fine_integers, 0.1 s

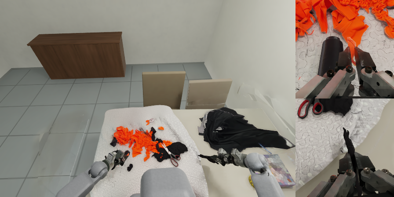R 351 -398 144, 41 48 -78, 83 -55 10, 9. L 406 216 95, 57 -43 -70, -61 -79 -1, 8. Camera -57 47 1202, 69 0 -72, -3 -100 -2
35073,-39782,14431,-24087,-13464,-9160,877,40567,21607,9465,25455,-8791,10787,844

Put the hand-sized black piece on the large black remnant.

36698,-43828,14330,-25004,-12019,-9686,0,42724,20276,9101,25444,-9284,10344,0
